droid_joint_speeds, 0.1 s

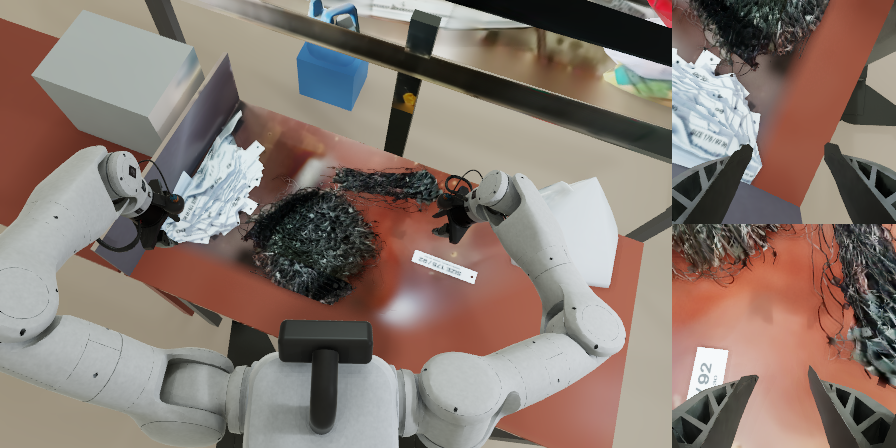R joints -33 -26 21 -83 17 23 66, 447 -272 64, 10 38 -92, 97 -24 1, 45. L joints 107 49 -80 -105 -60 1 -55, 350 337 222, 1 -17 -98, -100 -8 0, 60. Camera -26 -8 1203, 38 -1 -93, 2 -100 2

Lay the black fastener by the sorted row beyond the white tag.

[0.48, -0.90, -0.48, 0.85, -0.24, 0.08, 0.18, 0.44, 0.00, 0.00, 0.00, 0.00, 0.00, 0.00, 0.00, 0.26]
